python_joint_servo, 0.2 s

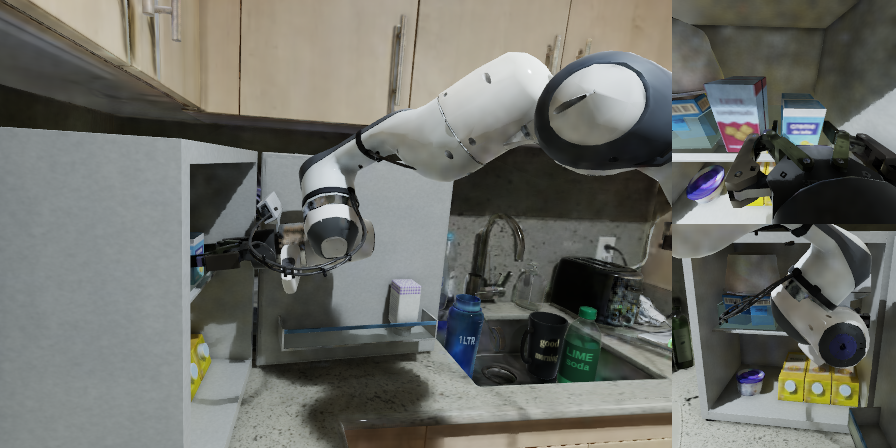R joints 0 27 3 -99 114 133 47, 804 151 297, 71 69 -14, 70 -71 1, 81. Camera 164 495 489, 63 -76 -17, -76 -65 6
arm.servo_j([-0.005, 0.464, 0.046, -1.729, 1.992, 2.329, 0.815])
arm.gripper.move(0.081)

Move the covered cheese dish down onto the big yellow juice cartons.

arm.servo_j([-0.003, 0.458, 0.044, -1.736, 1.993, 2.329, 0.815])
